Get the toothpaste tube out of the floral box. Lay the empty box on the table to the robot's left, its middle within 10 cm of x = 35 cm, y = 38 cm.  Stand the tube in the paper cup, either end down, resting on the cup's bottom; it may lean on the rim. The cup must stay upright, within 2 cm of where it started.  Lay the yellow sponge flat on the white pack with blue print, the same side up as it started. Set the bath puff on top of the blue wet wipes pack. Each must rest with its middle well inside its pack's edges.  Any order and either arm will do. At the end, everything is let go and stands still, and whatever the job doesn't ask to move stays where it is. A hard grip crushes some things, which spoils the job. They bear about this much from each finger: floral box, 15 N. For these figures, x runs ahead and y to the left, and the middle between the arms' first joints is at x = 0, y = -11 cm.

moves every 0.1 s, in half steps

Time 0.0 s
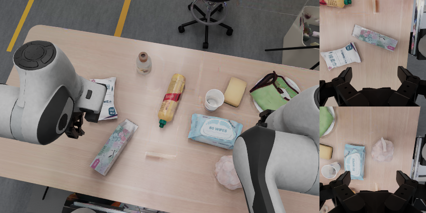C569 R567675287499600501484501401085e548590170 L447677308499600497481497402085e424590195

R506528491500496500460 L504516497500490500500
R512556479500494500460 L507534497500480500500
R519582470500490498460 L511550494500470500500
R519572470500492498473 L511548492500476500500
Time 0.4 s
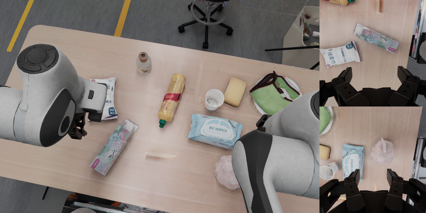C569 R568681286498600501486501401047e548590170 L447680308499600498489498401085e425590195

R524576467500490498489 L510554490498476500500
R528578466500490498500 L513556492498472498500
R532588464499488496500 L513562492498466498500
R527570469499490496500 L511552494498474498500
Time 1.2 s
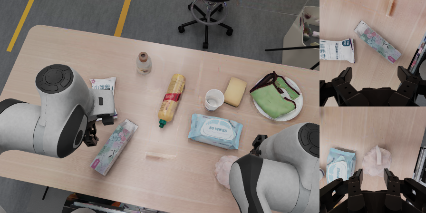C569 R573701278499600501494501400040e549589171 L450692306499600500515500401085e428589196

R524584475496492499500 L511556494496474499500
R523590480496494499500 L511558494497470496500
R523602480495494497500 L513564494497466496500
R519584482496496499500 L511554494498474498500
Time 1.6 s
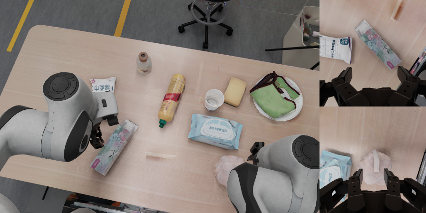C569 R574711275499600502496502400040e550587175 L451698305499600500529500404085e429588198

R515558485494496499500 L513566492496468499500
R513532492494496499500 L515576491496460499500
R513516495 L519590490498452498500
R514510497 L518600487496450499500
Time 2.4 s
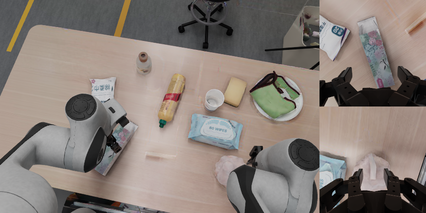C569 R576717274500600500498500400040e551585181 L456719303499600502568502427085e435584213

R500504502 L512578490495458497500
L509570492495468497500
L507562493496476499500
R498496502 L507554493496482499500
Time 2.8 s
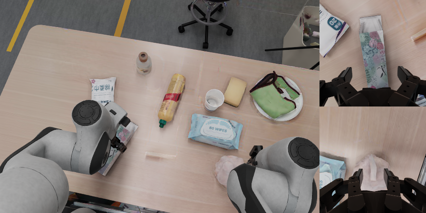C569 R576717274500600499498499400040e551585183 L457727303499600502579502438085e438582223

L507546493496486499500
L505540493496488499500
L503536493498490498500
L503536493498490498500
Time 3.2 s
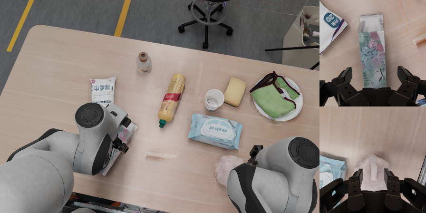C569 R576717274500600499498499400040e551585183 L458731302500600502582501442085e439582229

L503536493498490498500
L502532491496492499500
L501528492496494499500
L501522494
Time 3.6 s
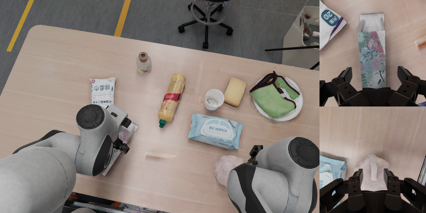C569 R576717274500600499498499400040e551585183 L458733302500600501583501445085e439582232

L501518496
L501514496
L501514496
L501512496
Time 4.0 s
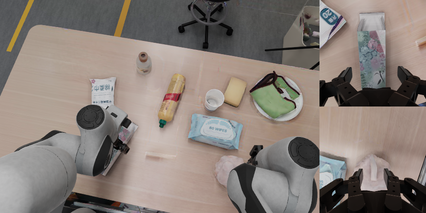C569 R576717274500600499498499400040e551585183 L458734302500600501584500445085e439583233

L502510498
L502506500
hold
hold
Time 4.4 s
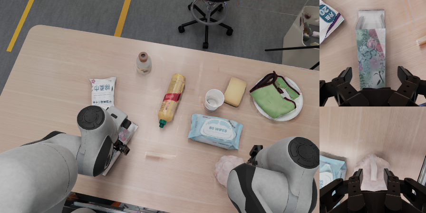C569 R576717274500600499498499400040e551585183 L458736301500600500584500446085e439583235

L503496504
L503496504
L500498502
hold
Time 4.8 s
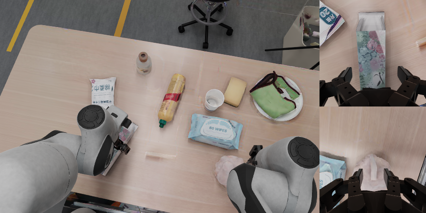C569 R576717274500600499498499400040e552585183 L458735302500600500584500446085e439583236

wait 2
R496524499 L498522498
R493550497 L496542499
R493562497 L494558499
R496570499 L493568497
R498558502 L497564496
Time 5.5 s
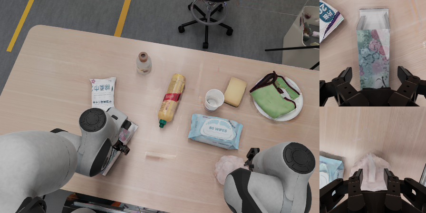C569 R575721273500600501499501400040e552584185 L457740302499600501584501446085e439584244

R501544506 L502554498
R501532506498504500460 L502534502
R501524506500504500460 L501520506
R501520508500504500463 L503508506
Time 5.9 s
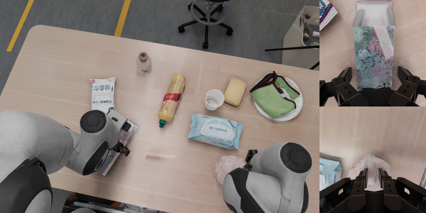C569 R575724273500600500498500400014e553583190 L457747301501600499585499447085e436587255

R501518508500502500478 L505500503
R503518506500502500494 L504498501
R504518501498502500495
R504514499498502500495
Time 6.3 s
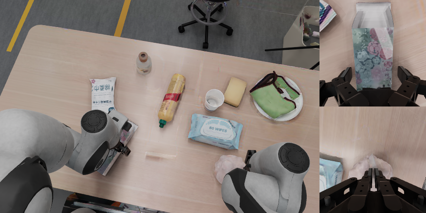C569 R575726274500600500497500400005e554583193 L457747302500600499584499446085e436587256

R504506499498500500495
hold
R500496502
R500496500
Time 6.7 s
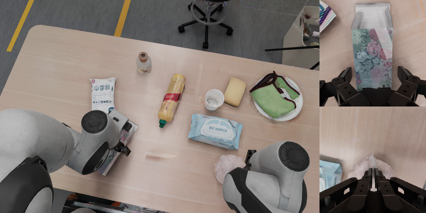C569 R575727274500600500497500400005e556583195 L457747302500600500584500446085e436587256

hold
hold
R500498498
R498468498
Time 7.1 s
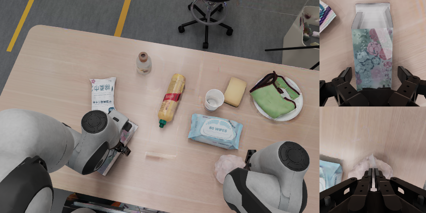C569 R575727274500600500497500400005e556583194 L457747302500600500584500446085e436587256

R498438500
R498408502
R496408503
R492400512506500499495
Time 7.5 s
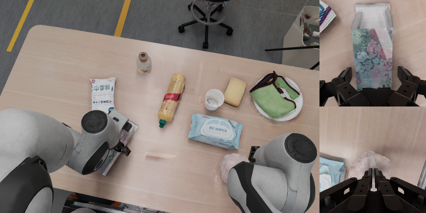C569 R576719275500600497497497400005e555584187 L457747302500600500584500446085e436587256

R487400519506500499495
R483396528
R482416524
R477434543
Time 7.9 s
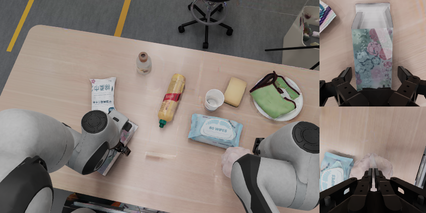C569 R576707280501600499498499400005e554586179 L457747302500600500584500446085e436587256

R472452558
R467462575
R469474565
R471488575497502505495
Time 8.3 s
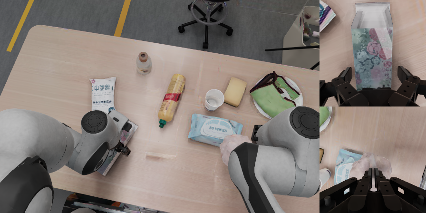C569 R574700289503600502498502400005e555585183 L457747302500600500584500446085e436587256

R471500583495502507495
R470504591495502507495
R473504584497500507495
R474510578
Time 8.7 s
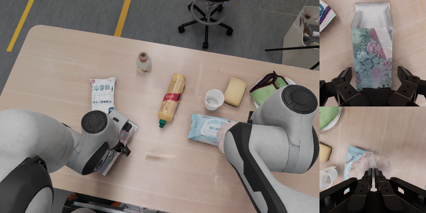C569 R571700300502600500498500400005e556583194 L457747302500600500584500446085e436587256

R476512568
R476512559
R477510551501502506495
R480508544501502506495
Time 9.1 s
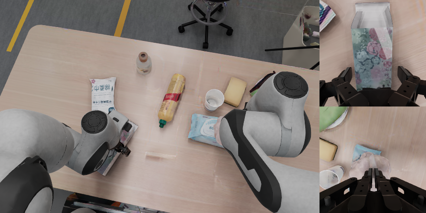C569 R570702307503600499499499400005e556582204 L457747302500600500584500446085e436587256

R481506538501502506495
R480504534503502506495
R480502532503502507495
R479502530503502507495
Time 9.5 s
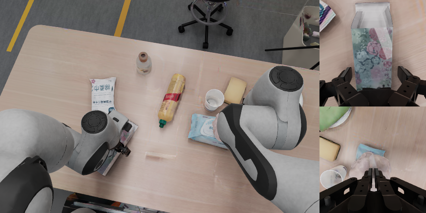C569 R569704310503600498498498400005e556582208 L457747302500600500584500446085e436587256

R481500530503502507495
R482500526503502506495
R484498521503502506495
R485498515503502506495
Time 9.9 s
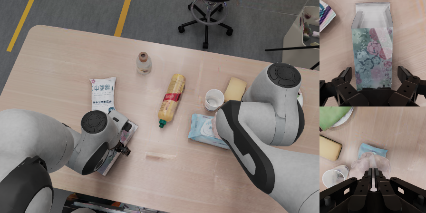C569 R569704312503600498498498400005e556582211 L457747302500600500584500446085e436587255

R484496513503502507495
R486496511503502507495
R486496511503502507495
R490496510
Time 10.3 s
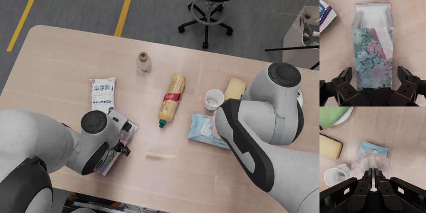C569 R567704313501600499497499400005e556582211 L457747302500600500584500446085e436587255

R495498507
R498498502
R504500499
R506500499
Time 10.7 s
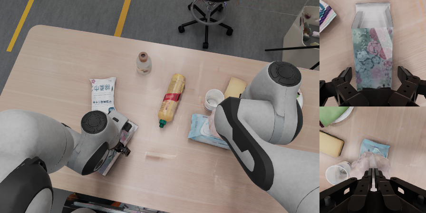C569 R566703314500600500497500400005e556582211 L457747302500600500584500446085e436587255

R506500499
hold
hold
hold
